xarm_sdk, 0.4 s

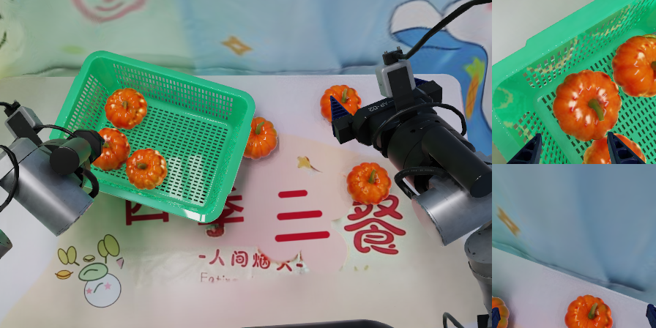R 485 -202 265, 80 25 -55, 31 -95 3, 103. L 450 287 141, 46 12 -88, 58 -79 20, 49. Camera 167 10 1023, 26 -2 -97, -7 -100 0
right.set_servo_cartesian([484.5, -201.6, 264.6, 176.6, -56.9, 21.1])
right.set_gripper_position(850)
left.set_servo_cartesian([449.6, 286.8, 140.7, 167.2, -25.9, 42.1])
left.set_gripper_position(404)

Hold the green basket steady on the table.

right.set_servo_cartesian([480.2, -144.1, 198.6, 175.9, -43.5, 39.6])
left.set_servo_cartesian([393.1, 300.9, 144.8, 155.7, -29.5, 63.3])
left.set_gripper_position(369)
